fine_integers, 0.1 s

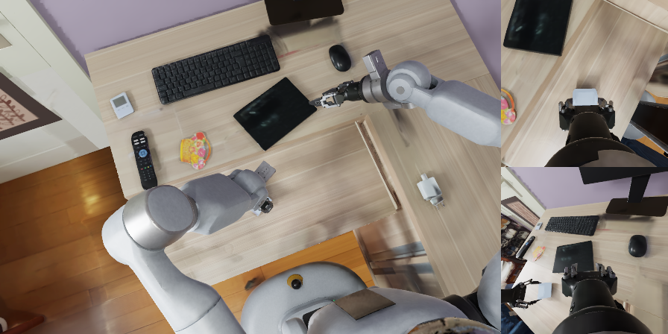R 597 -196 173, 41 46 -79, 31 -88 -35, 59. L 411 64 45, 9 -15 -98, -87 -50 0, 75. Camera 196 171 1302, 24 -10 -97, -36 -93 1
59670,-19638,17320,-26041,-3093,-6752,5871,41108,6375,4518,26343,-15306,2376,7532

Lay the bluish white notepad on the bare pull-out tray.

61837,-19039,17248,-26075,-3106,-6367,5790,39327,5293,3521,26264,-15357,2325,7028
